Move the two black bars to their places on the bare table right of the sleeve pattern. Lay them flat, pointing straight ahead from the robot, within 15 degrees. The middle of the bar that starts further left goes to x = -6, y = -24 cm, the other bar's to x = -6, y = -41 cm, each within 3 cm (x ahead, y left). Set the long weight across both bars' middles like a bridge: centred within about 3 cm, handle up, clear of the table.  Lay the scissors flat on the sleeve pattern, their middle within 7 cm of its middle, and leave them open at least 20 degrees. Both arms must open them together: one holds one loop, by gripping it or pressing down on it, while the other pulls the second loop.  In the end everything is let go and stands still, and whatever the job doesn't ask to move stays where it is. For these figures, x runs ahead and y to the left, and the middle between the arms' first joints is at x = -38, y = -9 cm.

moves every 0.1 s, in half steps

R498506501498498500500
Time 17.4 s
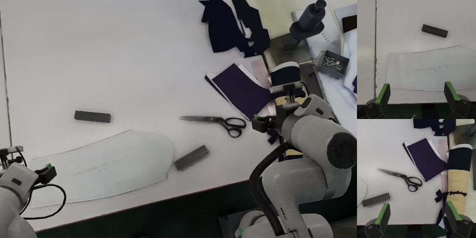C574 R569719317487587548597500525091e591677167 L394722275487588546597502523091e446676133

R495512503498496500500
R487534509494486499500
R480554516490478498500
R467590527487464495493
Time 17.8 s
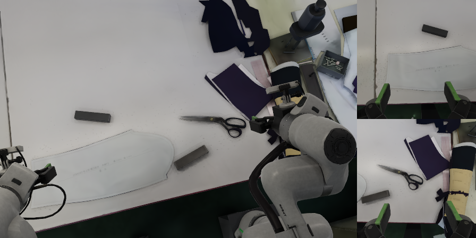C574 R568724317486589544595500531090e593674170 L394722275487588546597502523091e446676133

R457616539483454494493
R449644549480446491490
R443660554476440488495
R442670560475436484491
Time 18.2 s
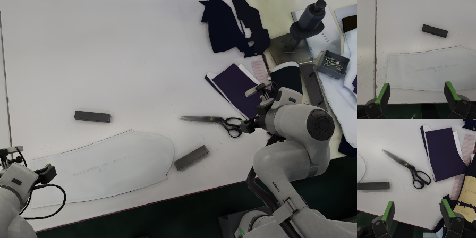C574 R561740321480593532586501551079e597665183 L394722275487588546597502523091e446676133

R443674564476434480495
R446672569479434476491
R447670573480434474495
R446670575482436475492
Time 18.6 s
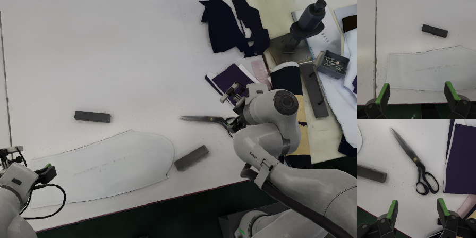C574 R551769327482598512562501579069e592653216 L394722275487588546597502523091e446676133

R446672577484436473500
R452664579488438472491
R455656575490442473500
R464630569494452476495
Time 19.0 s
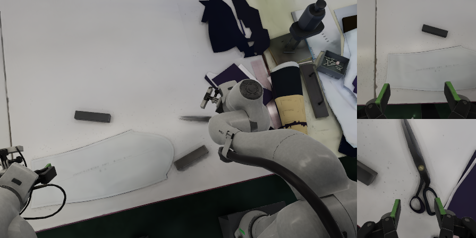C574 R544792333493600501536502593060e573652244 L394722275487588546597502523091e446676133

R469606560497460481500
R475572550499472487500
R480548538500480492500
R485522529502488499500
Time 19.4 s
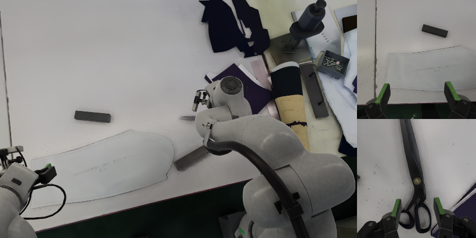C574 R541804338501600498522502598058e560658257 L394722275487588546597502523091e446676133

R488506522504492501500
R490498516503496503500
R491494512
R491494510
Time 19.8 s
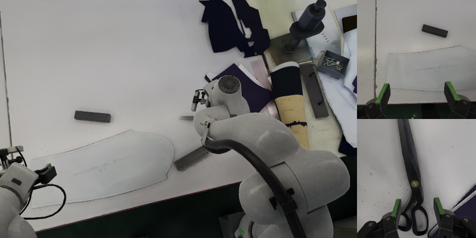C574 R541805340502600498520501598058e559659258 L394722275487588546597502523091e446676133

R491494510
R492496508
R495496505
hold
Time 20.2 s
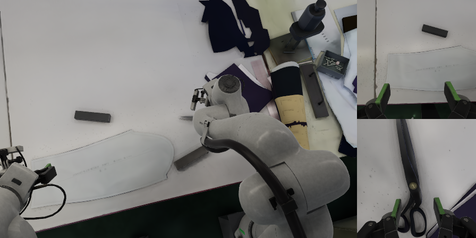C574 R540805341501600499520501598058e559659258 L394722275487588546597502523091e446676133

hold
hold
R505514495
R509530490
R509542490
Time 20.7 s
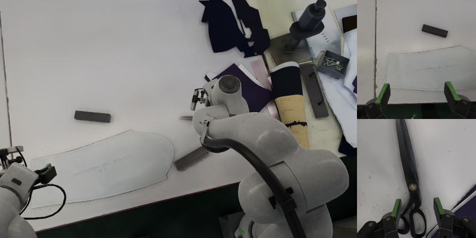C574 R540806341500600499520501598058e558659259 L394722275487588546597502523091e446676133

R511550490
R508552492
R506550493
R505542495
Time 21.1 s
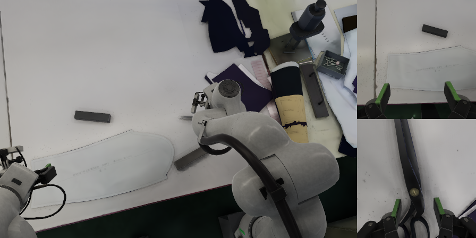C574 R540813340500600499520501598058e555662263 L394722275487588546597502523091e446676133

R505534497
R504524501500500500496
R501514502
R501508502500500500488
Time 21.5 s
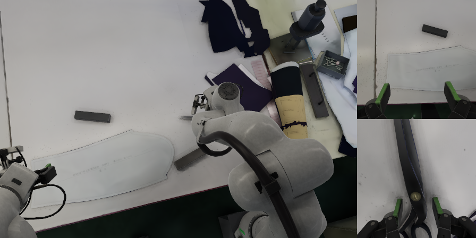C574 R541816339500600499520501598053e554664265 L394722275487588546597502523091e446676133

R501504502500500500492
R500504502500500500486
R500504502500500500493
R501504502500500500488
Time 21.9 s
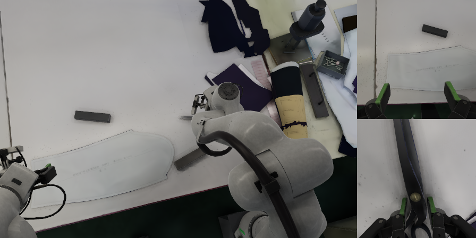C574 R541817339500600499520501598037e554664265 L394722275487588546597502523091e446676133

R501504502500500500494
R501504502500500500489
R500502500500500500494
R500502500500500500470
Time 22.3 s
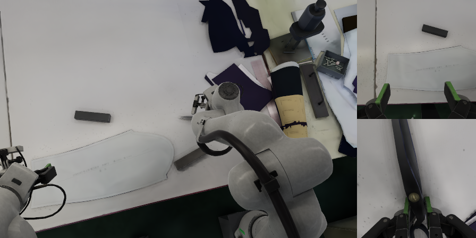C574 R541817340500600499520501598028e554664266 L394722275487588546597502523091e446676133

R499496496500500500473
R499488498500500500473
R499478496500500500473
R499462496
R499444496
R499432496
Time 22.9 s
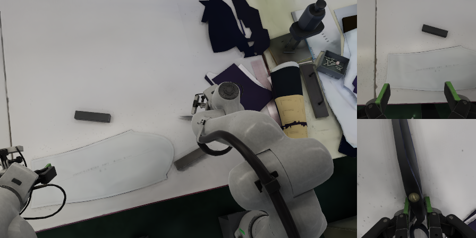C574 R541816340500600500519500598028e555663265 L394722275487588546597502523091e446676133

R500424494
R500428490
R499436485
R500450484
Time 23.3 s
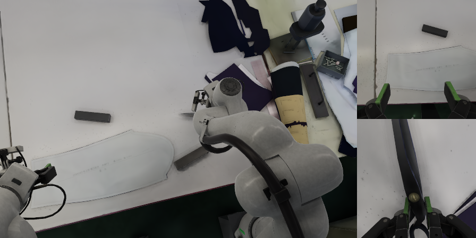C574 R540809342500600500519500598028e557661262 L394722275487588546597502523091e446676133

R500462482
R503470480
R503474480
R503474480
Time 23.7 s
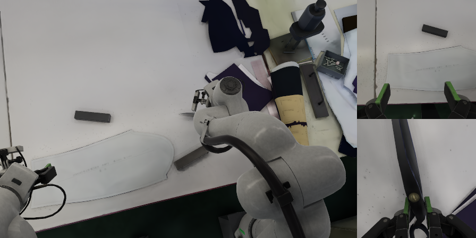C574 R541808341500600500519500598028e558660261 L394722275487588546597502523091e446676133

R502474484
R499478489
R500486494
R500496498
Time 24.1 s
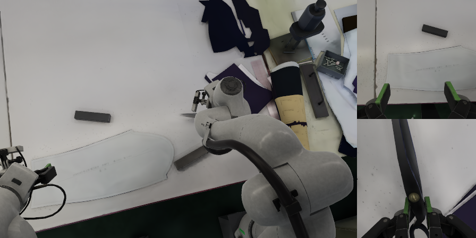C574 R541805339500600499520501598028e560658258 L394722275487588546597502523091e446676133

hold
R501506502
R501506504
R500506506
R500506506
R489504501 L496506501
R476502496 L492512500498500500500
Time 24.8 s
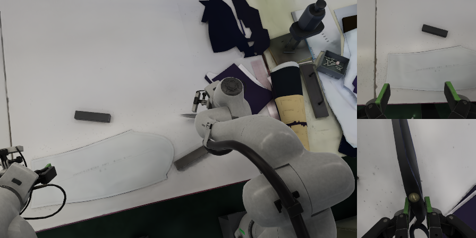C574 R540805338500600499520501598028e560658257 L394722275487588545597502523091e446676134

R446498485 L475534500492500498500
R420494474500498498490 L459552500488500497500
R384488459500496500490 L434584502483500496492
R359484446500494500490 L413608503478502497492
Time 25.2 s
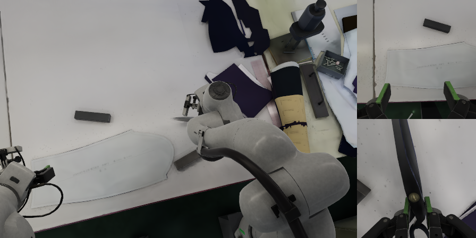C574 R530805334501600499519500598028e558658255 L390729274489591541597501523086e444672138

R342480440500494502490 L396632505472502495488
R334478436500494502490 L387646507468502494495
R333480436 L381652508465502493491
R334484436498496500490 L376654510464502495495
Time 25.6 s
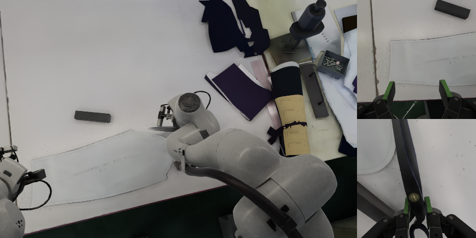C574 R505802324500600500515500599028e553658252 L377750273494596529597499523075e437660154

R336490439498494500490 L371652511462502495491
R335498441 L369652513462502495495
R333506442499494498490 L373646512464504495492
R331512444 L383638516466504496500
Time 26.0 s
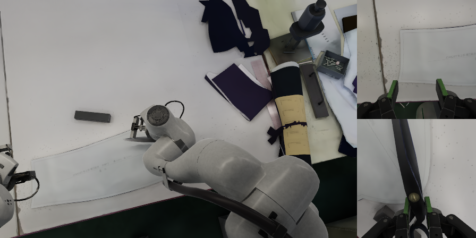C574 R481800313500600500512500599028e546660249 L360772272497599512597500523065e425651180

R329516443499494498490 L406612520472504495494
R326518445 L424590522478504497500
R326520445499494498490 L445562523486502497500
R324520444 L458542520492502498500
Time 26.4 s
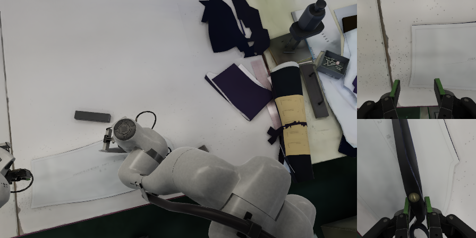C574 R457800303500600500509500600028e536665249 L350785273499600501597501523061e416651201

R324522444499496498490 L473522518
R324522444499496498490 L484508515
R343538451499496498490 L491500512
R364552460497496497490 L495496511
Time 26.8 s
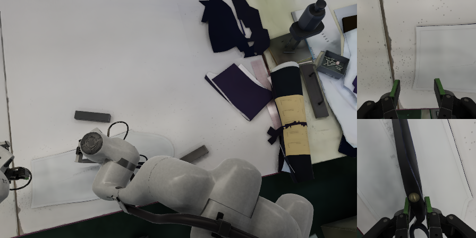C574 R434801294500600501506499600028e525673248 L348788273499600499597501522061e414652206

R405566476 L498496510
R438574491 L498496510
R465568500 L498498508
R479556501 L499498506
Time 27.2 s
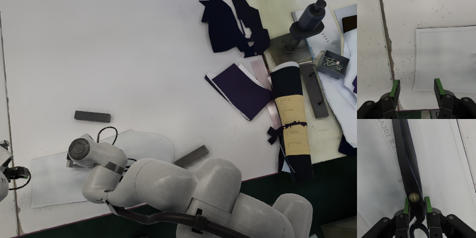C574 R426810291501600500505500600028e517681249 L348787274499600500598501522061e414652206

R484542500
R486530499
R486522499
R486520499
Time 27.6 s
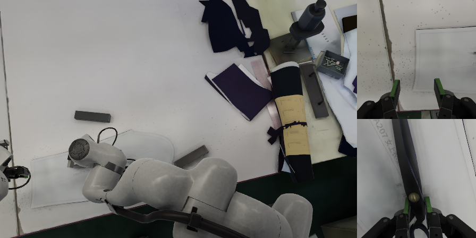C574 R425813292502600500505500600028e516684250 L348787275499600500598501522061e414653206

R486518499
R488520499
R488518497
R488516497
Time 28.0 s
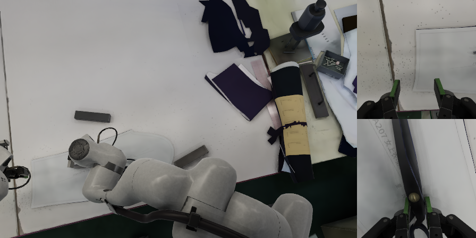C574 R425814292503600500505500600028e515684250 L348787275499600500598501522061e414653206

R488514497
R488514499
R488514497
R490510498
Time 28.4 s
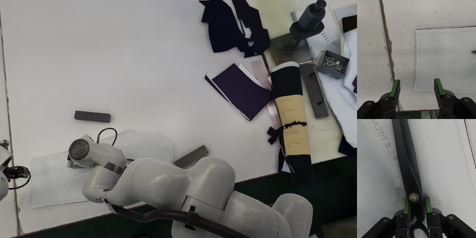C574 R424815292502600500505500600028e515685251 L348787275499600500598501522061e414653206

R494506499
hold
hold
hold
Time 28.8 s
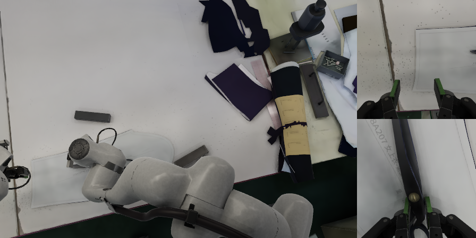C574 R423815292501600499505501600028e515686251 L348787275499600500598501522061e414653206

hold
R502502499500500500523
R502500499500500500523
R502500499500500500523
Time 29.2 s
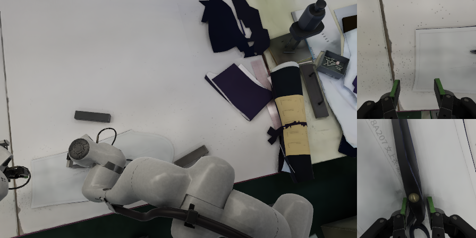C574 R423815292501600499505501600040e515686251 L348787275499600500598500522061e414653206

R504502499500500500515
R507488498500500500505
R507474498
R519444499500498500500
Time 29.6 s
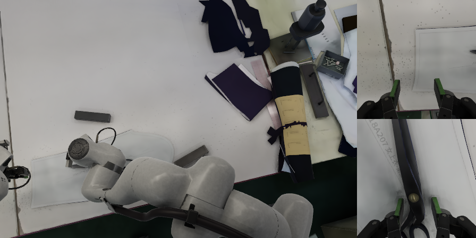C574 R422814292500600499505501600051e515685251 L348787275500600500598500522061e414653206

R533416500
R588420501499486498504
R642432500499476496500
R688460499498468493508
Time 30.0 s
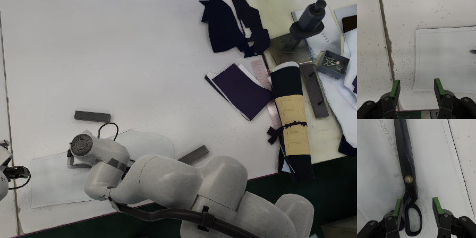C574 R430804294500600500500500600055e522677251 L348787275500600500598500522061e414653206

R711480499497464495500
R718492494499462498507
R718496492498462500500
R714494491500462500508
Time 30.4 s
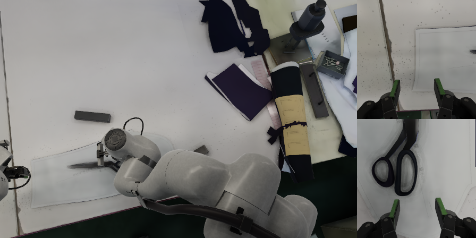C574 R457805297502600499484501599063e536666250 L348787275500600500598500522061e414653206

R710492490500462502500
R706490491500462502507
R704490493500462502500
R689488493500464502507
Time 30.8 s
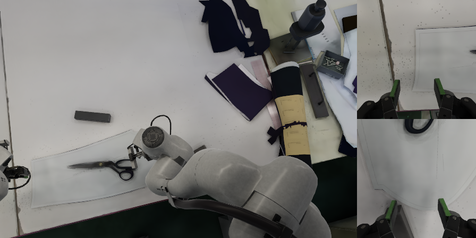C574 R485806299502600499467502594071e549658248 L348787275500600500598500522061e414653206

R675488494501466502500
R644488492501472504500
R617488494501476504500
R584490492501482504500
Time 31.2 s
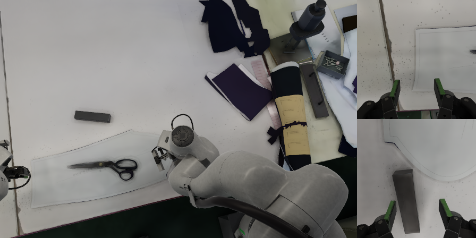C574 R505806299502600499455502589074e559654244 L348787275500600500598500522061e414653206

R562490493501488502500
R537490493501492502500
R524492496
R517492498
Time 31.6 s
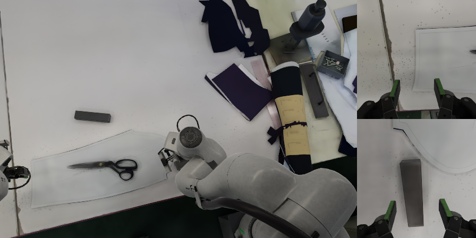C574 R509805298502600500452501588074e561653243 L348787275500600500598500522061e414653206

R515494499
R515494499
R515494499
R513494499
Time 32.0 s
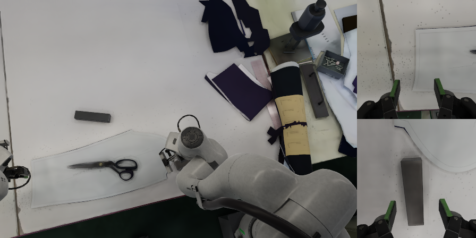C574 R510805298502600500451501587074e562653242 L348787275500600500598500522061e414653206

R509494498
R502496499
hold
hold
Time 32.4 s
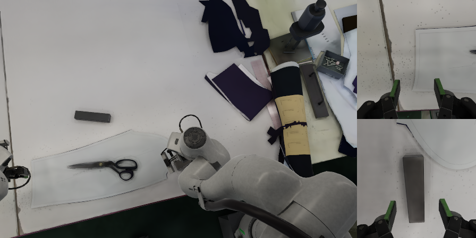C574 R512804298501600500451500587074e563652241 L348787275500600500598500522061e414653206

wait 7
R500514498
R501526494
R501538494
R501546494
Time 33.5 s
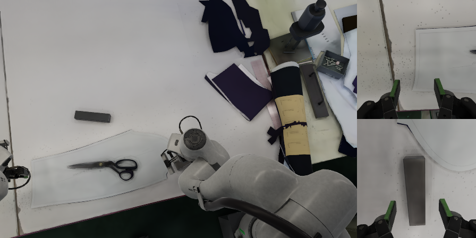C574 R512806298501600501450500587074e562653243 L348787275500600500598500522061e414653206

R499550496
R499550498
R498544500
R496538501
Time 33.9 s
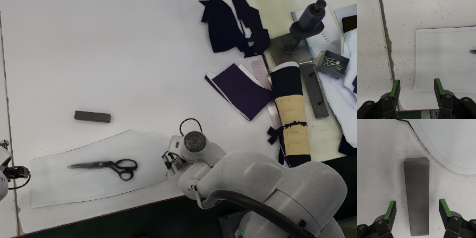C574 R512813297501600501451500587074e557655247 L348787275500600500598500522061e414653206

R496528501
R493520502
R491512504498498501486
R491508504498498501486
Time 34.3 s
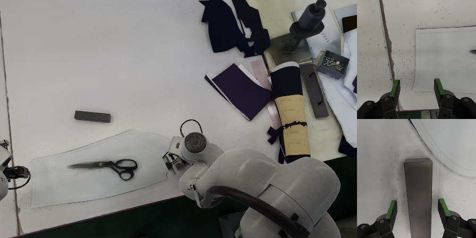C574 R513815297501600500451500587066e555656249 L348787275500600500598500522061e414653206

R491506504498498500479
R491504504498500500490
R491504502498500500483
R494504500498500500492
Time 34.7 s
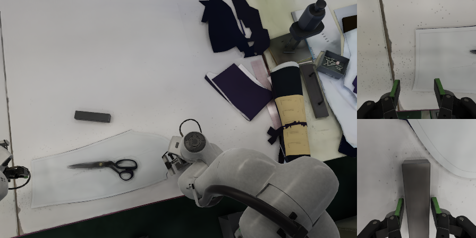C574 R512815297501600500450500587046e555656249 L348787275500600500598500522061e414653206

R496504499498500500485
R500504500498500500492
R504502501500500500460
R503502503500500500462
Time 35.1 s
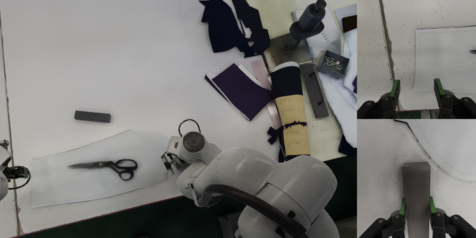C574 R511816297501600500450501587038e554657250 L348787275500600500598500522061e414653206

R503492503500500500462
R503484503500500500462
R503466503
R503450503
R503438503
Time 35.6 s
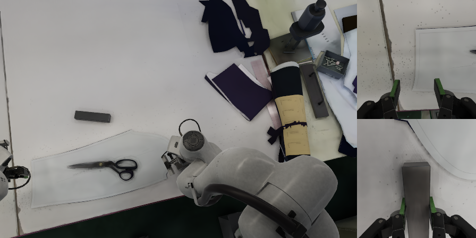C574 R512816297502600498450502587038e555656250 L348787275500600500598500522061e414653206

R500426502
R495422505
R493422504505498503490
R495434505505498503490
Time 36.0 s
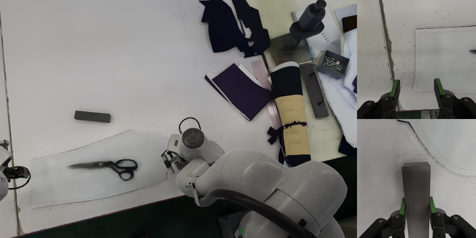C574 R512811297503600497451503587038e558655247 L348787275500600500598500522061e414653206

R495446503505498503490
R497454503505498503490
R498460501505498503490
R498460501
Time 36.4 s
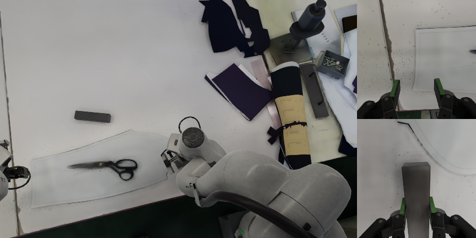C574 R512810297502600497451503587038e559654245 L348787275500600500598500522061e414653206

R498460501505498503490
R498462501505498503490
R497466503505498503490
R497472505
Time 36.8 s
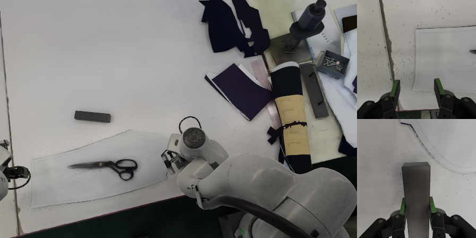C574 R512806297502600498450502586038e562653243 L348787275500600500598500522061e414653206

R497482505
R497492503
hold
R497506503
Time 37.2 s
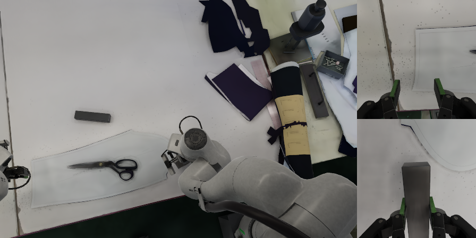C574 R512804297501600500449500586038e564652240 L348787275500600500598500522061e414653206

R497506503
R497506503
R505504505500510500490 L505502505500498500500
R511502507500518500490 L508504510500494500500
R529498509500536500490 L522508528500486500500
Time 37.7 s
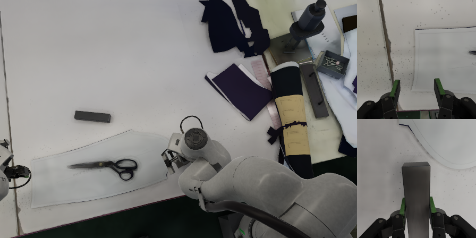C574 R512804297501600500454501589038e564652240 L349787275500600500597500524061e414653206

R545492511500550500490 L535512544500478500500
R563486511500568500490 L558520572500464500500
R577480513500580500490 L575528595500454500500
R586478511502588500490 L592538620500442500500
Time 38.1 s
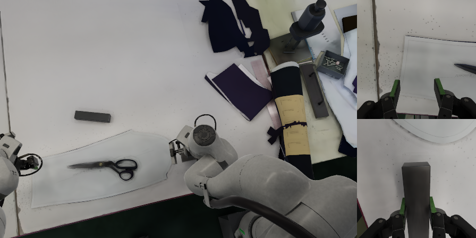C574 R521804299501600499486501599038e567652239 L358788284500600500591500540061e416653209

R592478510502590500490 L598546638500436500500
R593482509502592500490 L599552648500430500507
R593486507502594500490 L598554654500428500507
R591490508502594500490 L595556655500426502508
